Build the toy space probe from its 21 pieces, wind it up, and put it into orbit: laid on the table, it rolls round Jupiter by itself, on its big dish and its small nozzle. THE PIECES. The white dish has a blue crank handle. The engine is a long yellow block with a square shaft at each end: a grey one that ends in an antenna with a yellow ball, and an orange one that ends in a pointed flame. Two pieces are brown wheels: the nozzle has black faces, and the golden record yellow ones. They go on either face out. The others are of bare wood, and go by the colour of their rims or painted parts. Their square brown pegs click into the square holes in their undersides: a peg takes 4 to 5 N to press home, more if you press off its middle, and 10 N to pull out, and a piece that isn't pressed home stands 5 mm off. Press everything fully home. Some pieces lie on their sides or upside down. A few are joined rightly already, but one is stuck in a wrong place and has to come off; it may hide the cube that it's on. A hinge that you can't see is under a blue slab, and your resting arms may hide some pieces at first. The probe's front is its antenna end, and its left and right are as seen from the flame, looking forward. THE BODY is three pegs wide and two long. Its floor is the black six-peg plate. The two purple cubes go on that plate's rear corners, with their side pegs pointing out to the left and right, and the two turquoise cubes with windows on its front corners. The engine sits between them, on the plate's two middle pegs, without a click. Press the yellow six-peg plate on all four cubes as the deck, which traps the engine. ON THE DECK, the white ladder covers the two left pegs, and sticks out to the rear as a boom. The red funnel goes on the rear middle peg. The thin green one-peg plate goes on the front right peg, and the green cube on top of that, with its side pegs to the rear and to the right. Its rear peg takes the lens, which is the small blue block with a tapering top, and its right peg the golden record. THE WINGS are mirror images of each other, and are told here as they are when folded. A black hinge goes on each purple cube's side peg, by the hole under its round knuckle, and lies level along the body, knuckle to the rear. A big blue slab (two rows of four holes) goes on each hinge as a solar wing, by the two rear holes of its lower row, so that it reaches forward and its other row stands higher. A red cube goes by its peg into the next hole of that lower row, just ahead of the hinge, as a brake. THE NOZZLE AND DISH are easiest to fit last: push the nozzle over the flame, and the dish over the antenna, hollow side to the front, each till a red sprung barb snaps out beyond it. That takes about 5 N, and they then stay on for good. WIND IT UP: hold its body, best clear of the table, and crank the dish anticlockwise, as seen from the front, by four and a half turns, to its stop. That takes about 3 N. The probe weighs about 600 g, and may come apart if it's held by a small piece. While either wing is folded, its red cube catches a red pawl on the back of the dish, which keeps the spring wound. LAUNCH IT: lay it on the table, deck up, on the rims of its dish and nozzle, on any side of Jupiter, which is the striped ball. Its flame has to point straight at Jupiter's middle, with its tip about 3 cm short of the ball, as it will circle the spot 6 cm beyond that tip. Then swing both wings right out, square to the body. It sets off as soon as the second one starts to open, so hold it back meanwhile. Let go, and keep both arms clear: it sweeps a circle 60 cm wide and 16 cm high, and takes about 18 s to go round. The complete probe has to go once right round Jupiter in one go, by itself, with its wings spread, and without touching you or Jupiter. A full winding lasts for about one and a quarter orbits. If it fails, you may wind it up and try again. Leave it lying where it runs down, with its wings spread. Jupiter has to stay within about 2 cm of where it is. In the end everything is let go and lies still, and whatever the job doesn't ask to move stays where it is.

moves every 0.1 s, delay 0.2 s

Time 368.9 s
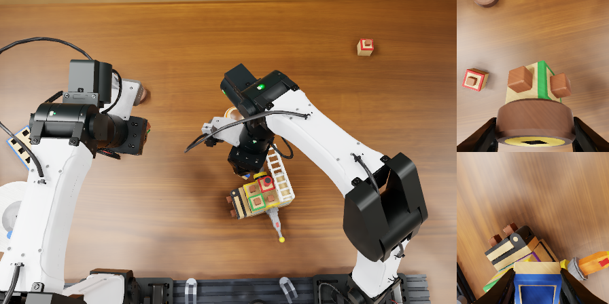C572 R505698306477593472537535586031 L450678317510595530598496482051

R496471492487525509490
R496471493488523508490
R497473494490519508490
R497474494490518507490
R497474494489518507490
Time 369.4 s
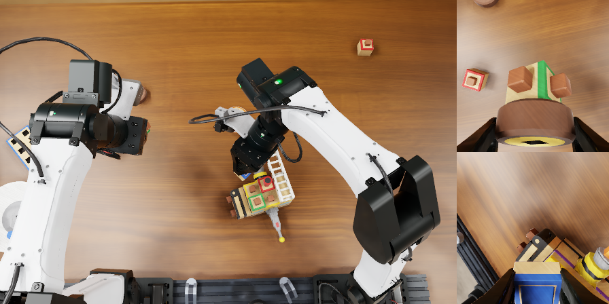C572 R504694305463587467557549566031 L450678317510595530598496482051

R498474495490517507490
R498476495493513506490
R498479496496508506490
R498481496499505505490
R499482496500504504490
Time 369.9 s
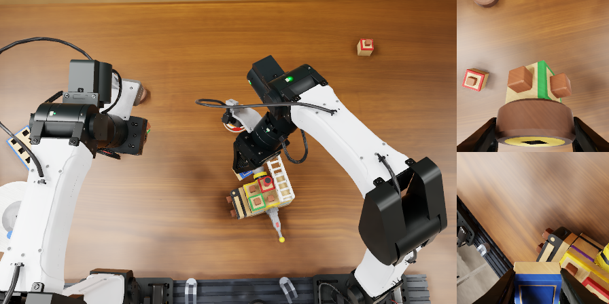C572 R504691304455582464564557551031 L450678317510595530598496482051

R500482497500503504490
R499482498501503504490
R499485499501502504490
R499491499
R500497500
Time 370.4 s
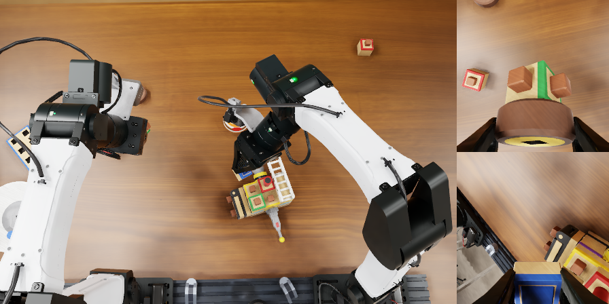C572 R504688304452581466564559549031 L450678317510595530598496482051

hold
R500496500495506501490
R500491499490512503490
R500488499486517504490 L507488501502506505490
R500486498484519505490 L514476502503511510490
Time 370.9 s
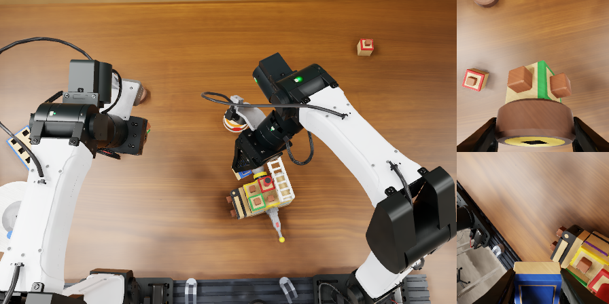C572 R504686304448578465565562543031 L450678317510595530598496482051

R499485498482519505490 L520465504505515514490
R499484498481519505490 L522459509508518516490
R499484498481519506490 L520465506507518518490
R499484498480519506490 L520470504506518519490
R499483499480518506490 L519474502506517520490
